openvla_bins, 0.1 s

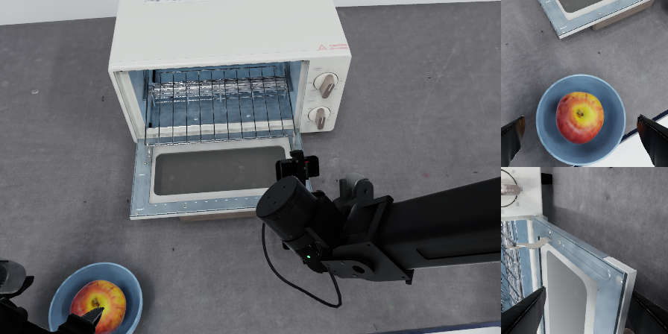R 62 37 654, -13 -31 94, 10 94 32, 63. L -212 146 455, 24 -4 97, 92 31 -22, 91. Camera 605, 0 -58 -82

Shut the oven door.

128 128 128 128 128 128 174 128 128 128 128 128 128 254
